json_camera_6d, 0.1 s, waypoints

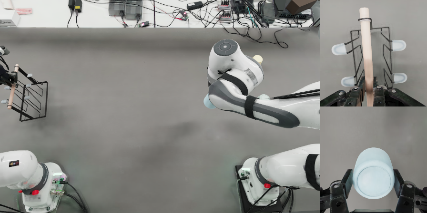R 253 -49 887, 16 37 91, 3 92 -38, 60. L -710 -103 924, 0 41 91, 99 -15 7, 14. Camera 1029, 2 -40 -92
{"right": {"position": [0.253, -0.049, 0.887], "rotation": [0.986, -0.093, -0.139, 0.033, 0.923, -0.383], "gripper": 0.060}, "left": {"position": [-0.710, -0.103, 0.924], "rotation": [-0.163, -0.898, 0.408, 0.987, -0.148, 0.067], "gripper": 0.014}}

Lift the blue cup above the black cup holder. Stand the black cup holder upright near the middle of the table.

{"right": {"position": [0.219, -0.057, 0.857], "rotation": [0.991, -0.087, -0.106, 0.037, 0.915, -0.403], "gripper": 0.020}, "left": {"position": [-0.673, -0.114, 0.916], "rotation": [-0.215, -0.896, 0.388, 0.976, -0.187, 0.109], "gripper": 0.000}}
